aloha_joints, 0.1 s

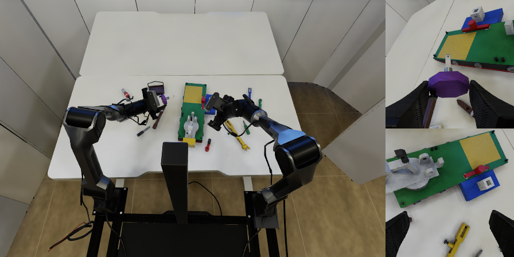R joints 24 92 -58 13 30 -50, 340 -116 163, 42 33 -85, 86 -46 24, 99. L joints -9 108 -49 55 -40 10, 431 131 125, 65 -62 -44, -74 -36 -57, 48. Camera -198 -17 968, 50 0 -87, 3 -100 2
[-0.157, 1.891, -0.850, 0.953, -0.690, 0.178, 0.48, 0.418, 1.602, -1.005, 0.230, 0.528, -0.875, 0.99]

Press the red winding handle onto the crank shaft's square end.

[-0.090, 1.852, -0.756, 1.340, -0.917, 0.052, 0.37, 0.439, 1.690, -1.098, 0.475, 0.738, -1.124, 1.00]
